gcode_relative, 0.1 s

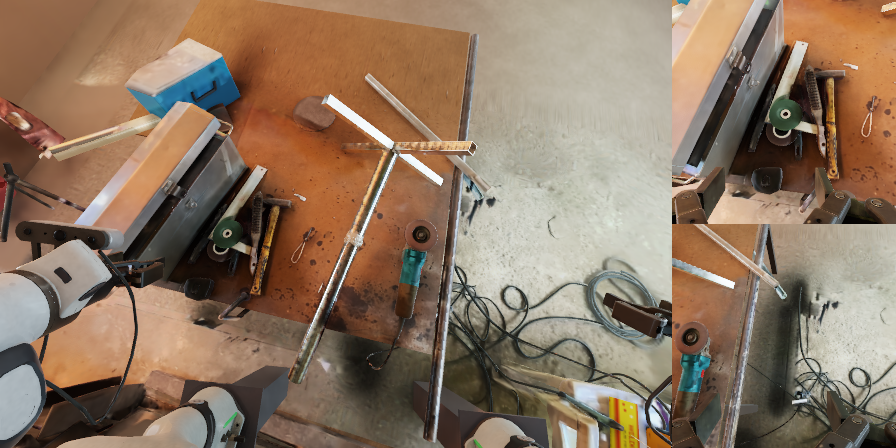R 348 -445 413, 50 2 -87, -4 -100 -4, 88. L 350 445 394, 45 5 -89, -3 -100 -7, 77. Camera 266 43 934, 33 5 -94, 9 -100 -3

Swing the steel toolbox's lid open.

T2 G91 G1 X6.7 Y7.1 Z-7.5 A3.8 B0.6 C-0.1 S78.5
